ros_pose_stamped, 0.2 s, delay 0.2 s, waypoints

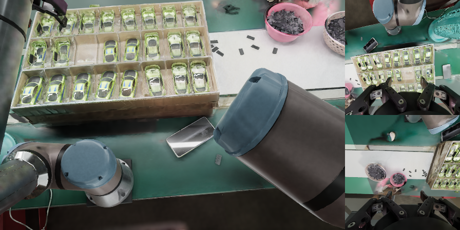R 369 -368 426, 48 -2 -88, 0 100 -2, 87. L 303 374 374, 20 -11 -97, 18 98 -7, 87. Camera -196 112 788, 47 -3 -88, -9 -100 -1
right_pose: {position: {x: 0.3686, y: -0.3678, z: 0.4256}, orientation: {x: -0.003, y: 0.969, z: -0.011, w: 0.246}}
right_gripper: {position: 0.0873}
left_pose: {position: {x: 0.3033, y: 0.3742, z: 0.3745}, orientation: {x: 0.086, y: 0.990, z: -0.045, w: 0.103}}
left_gripper: {position: 0.0871}

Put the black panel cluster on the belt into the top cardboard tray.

left_pose: {position: {x: 0.1759, y: 0.3492, z: 0.3496}, orientation: {x: 0.153, y: 0.948, z: -0.268, w: -0.073}}
